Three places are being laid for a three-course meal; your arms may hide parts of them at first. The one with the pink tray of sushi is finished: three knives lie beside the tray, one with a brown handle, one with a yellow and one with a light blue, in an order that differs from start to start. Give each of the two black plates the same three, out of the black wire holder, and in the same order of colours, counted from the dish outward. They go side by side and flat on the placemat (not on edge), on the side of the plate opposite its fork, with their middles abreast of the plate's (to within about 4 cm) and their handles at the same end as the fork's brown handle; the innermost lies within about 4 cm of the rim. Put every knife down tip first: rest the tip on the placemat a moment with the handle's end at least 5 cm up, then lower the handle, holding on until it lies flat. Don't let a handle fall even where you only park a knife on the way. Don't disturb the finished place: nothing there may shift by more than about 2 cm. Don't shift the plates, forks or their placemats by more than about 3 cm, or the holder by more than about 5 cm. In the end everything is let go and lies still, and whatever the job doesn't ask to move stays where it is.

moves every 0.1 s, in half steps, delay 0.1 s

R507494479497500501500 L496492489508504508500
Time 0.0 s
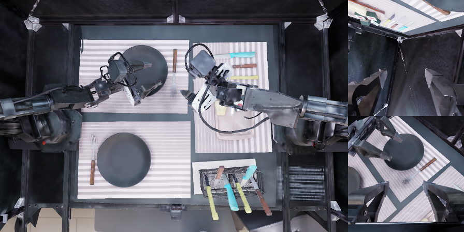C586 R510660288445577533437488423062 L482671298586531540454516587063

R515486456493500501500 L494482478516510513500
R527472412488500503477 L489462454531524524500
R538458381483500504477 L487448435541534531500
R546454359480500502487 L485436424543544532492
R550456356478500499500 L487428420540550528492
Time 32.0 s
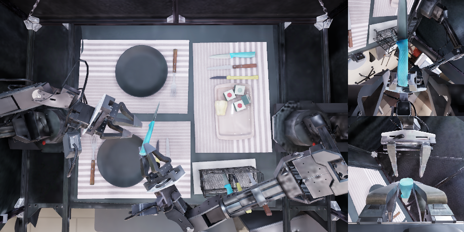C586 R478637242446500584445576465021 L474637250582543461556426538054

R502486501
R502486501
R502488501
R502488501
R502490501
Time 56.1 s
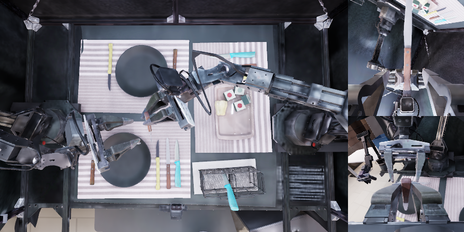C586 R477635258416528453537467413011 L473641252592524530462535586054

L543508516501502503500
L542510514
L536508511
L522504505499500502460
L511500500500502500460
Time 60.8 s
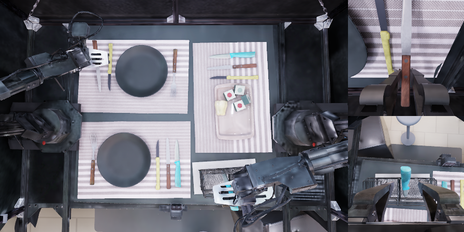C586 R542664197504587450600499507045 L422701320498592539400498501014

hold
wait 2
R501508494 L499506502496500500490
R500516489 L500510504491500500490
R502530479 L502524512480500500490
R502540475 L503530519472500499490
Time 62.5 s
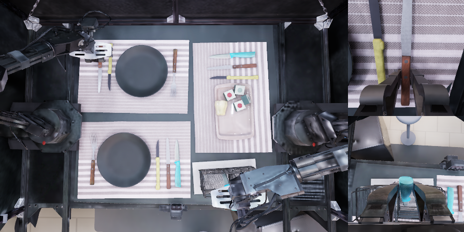C586 R542675191504587451600499506018 L421713322498600504400498502015

R499466497492500503482 L504490511501500498508
R498446499489500504482 L504482511
R497410503483500504490 L503462508503500499500
R492382508480502502490 L505440509
R492358509475502502490 L509410504519504502500
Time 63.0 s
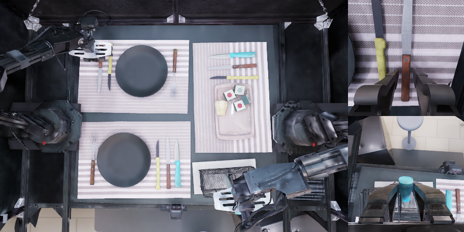C586 R543664191505583444600499508018 L421710322497600504400497502023

R496348509473502501490 L512392498532506507500
R492344514472506505490 L528378475553518508514
R490346518470510509490 L535380454567526507514
R470370539468530512490 L545386430572536494526
R452388560465548515490 L551394418571544483519
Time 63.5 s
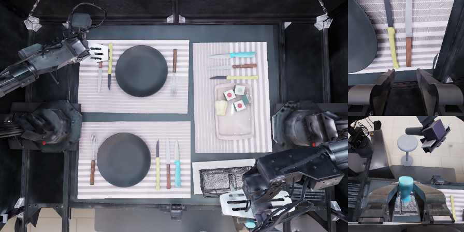C586 R541635194500570428600502502018 L427685316497591542401492510043

R429420589465564515490 L557402409561550470510
R414446609465572511490 L562410403555554463500
R402472621468572504490 L565416395542556457500
R398482626469570502490 L570418389537558455500
R396494625470564500490 L571422387526556455500
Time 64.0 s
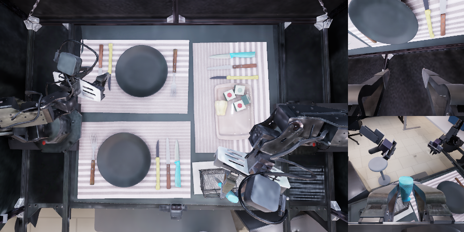C586 R522624217457550425588504452018 L441664294544562565413513547053

R394504624471560496490 L573424381521556457500
R390512622469556495490 L571428381515552461500
R388514622469552495490 L573430377513550464500
R384516617468548497490 L576432374509544469500
R381518614468548499490 L579432373507540473500
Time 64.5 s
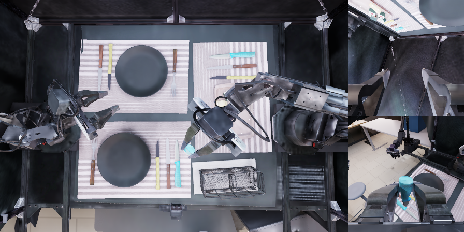C586 R499629243431538439561486422018 L456649268582536546444531577053

R383522593468544499490 L579440388506532476500
R387526575466542498490 L574448406506526481500
R419514546476530500490 L561468446505516489500
R450502524484518502490 L548482475502508494500
R476488505492506503490 L532490492
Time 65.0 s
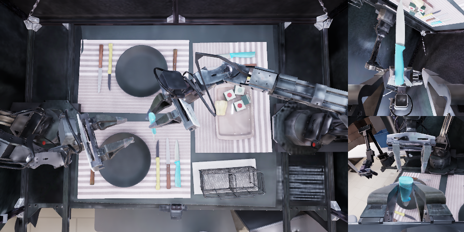C586 R480637257418530452539468414018 L469642252592525531462535586053

R488482502 L519490502
R496478500 L511492500
R497480501 L509492500
R498480499 L509492500
R497480501 L508492501
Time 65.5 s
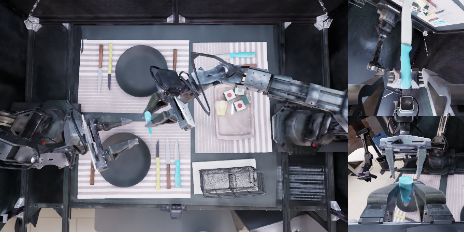C586 R478637257417529452537466414018 L471641251592524530463535586053

R500486500 L506494501
R500488500 L504496502
R500490500
R500492500
R502494501
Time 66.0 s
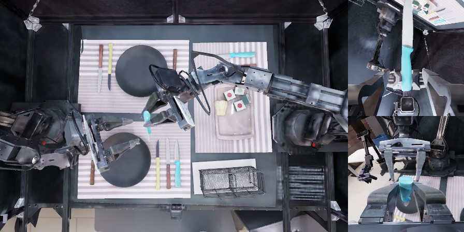C586 R477636258417528453538466414018 L472641251592524531462535586053

R503496499
R503494499
hold
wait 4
L507500503498502504500
L519500506497502507500
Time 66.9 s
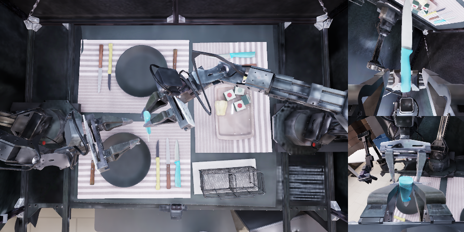C586 R477635258416528453538466414018 L472641251592524530462535586053

L534502513496504509500
L544506515495504511500
L541510516497502507500
L535510511
L520506504500502500460
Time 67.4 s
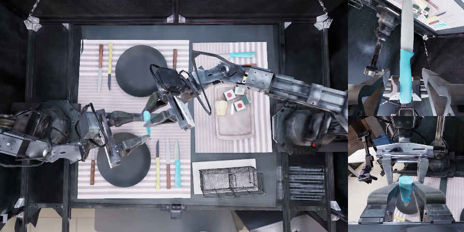C586 R477635258416528453538466414018 L480642254591531528462535586053

L511500500500502500460
L504496500500500500460
L502498501500500500479
L502498501500500500482
L502498501500500500482
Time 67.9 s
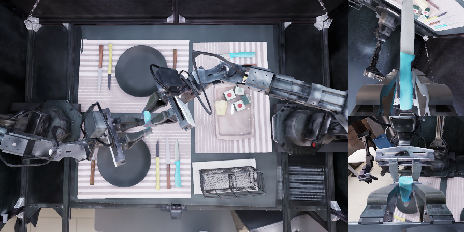C586 R478635257417528452538466414018 L482642254591531528462535586019

L502498501500500500482
hold
R499504502500502500521
R499504502500502500521
R509504504500500500517 L494496499
R519504506 L488496497
R539496515502500501500 L464502513499496502490
R553490528503502503500 L443510530499492506490
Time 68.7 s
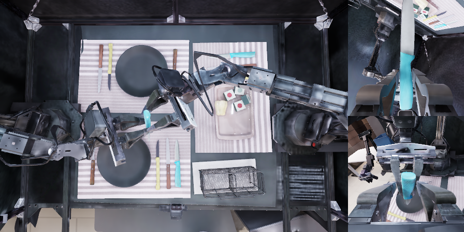C586 R479636257417528452538466414038 L481641255591531529461535585019

R556494542501506503500 L419532567499482513490
R553502545500510500500 L406548596497474518490
R545548552494514489500 L398560619495466522490
R540590552490514478500 L396564618493464525490
R532604547489512476500 L394570613491460526490
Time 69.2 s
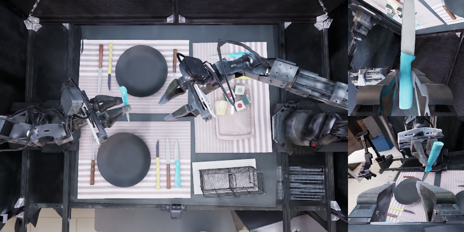C586 R491640266415530457531463412038 L461646276580540545442530576019

R527598538488510477500 L394572609486458527490
R516570524492506483500 L391580605483456530490
R507544514496504489500 L390582603480454531490
R502526510498502495500 L391592596472452534490
R501520507 L392596588468450534490
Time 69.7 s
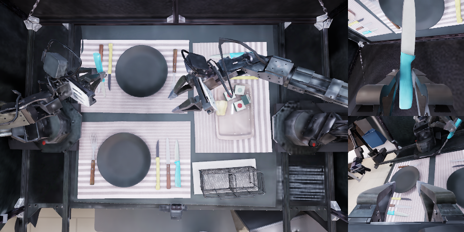C586 R495651270416536459524457413038 L438659300550560562415521548019

R501518507 L394608583456450536490
R501516507 L400612574450452535490
R499516508 L412614567452454529490
R499512506 L423620556455458528490
R500508504 L449612537466472522490
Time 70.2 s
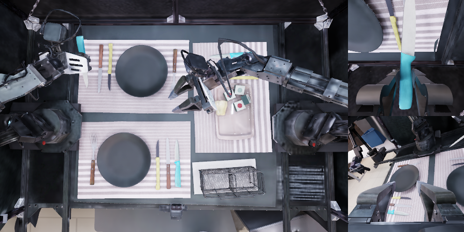C586 R495653271416537459523456413038 L416683317509587548401505509019

R501504503 L467598521476482516490
L488572508489492506490
L496556498495496502490
L498544495
L495544487
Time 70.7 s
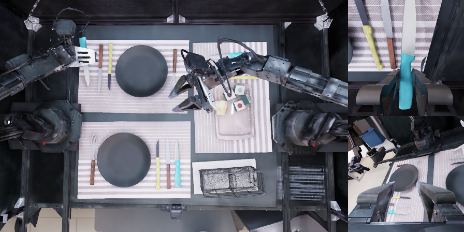C586 R495653271416537460523456413038 L413698321499592540400498502019

L493536486
L493528486
L493520486
L493512486
L493510486
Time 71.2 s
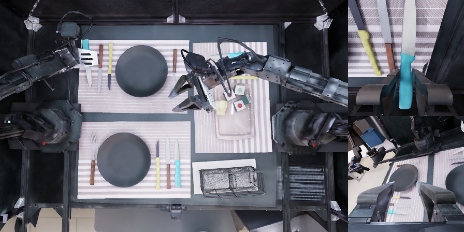C586 R495653271416537460523456413038 L413701321499592540400498503019

L492510483
L492510483
L492510483
L496508489
L499504493
hold
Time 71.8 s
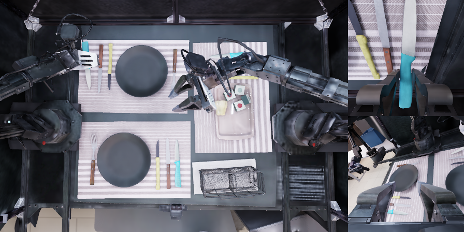C586 R495653271416537460523456413038 L412703320499592539400498502019

hold
hold
hold
L503506503494500499490
L502512505489500500490
L501522513478500499490
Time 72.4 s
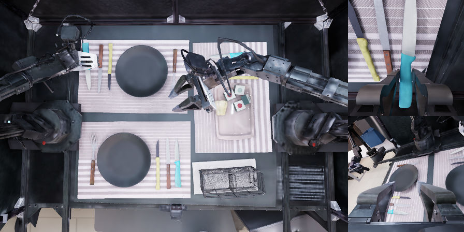C586 R495653271416537460523456413038 L412704318499593536400498502019

L501528522471498501490
L500532524468496499490
L504530521468496497490
L505524518475496498490
L505516518479496498490
